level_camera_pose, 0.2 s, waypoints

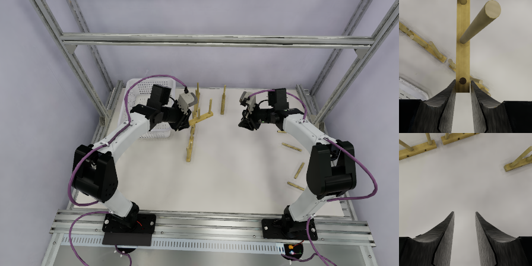R 171 761 573, -73 54 42, 46 -6 89, 26. L -62 735 549, 67 62 40, 51 0 -86, 18. Camera 928, -1 83 56, 100 1 0
R543690393427554542546494589026 L485684387567562540551500414018

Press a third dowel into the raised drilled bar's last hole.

R552693394432566533537492592026 L485684387567562540551500414000
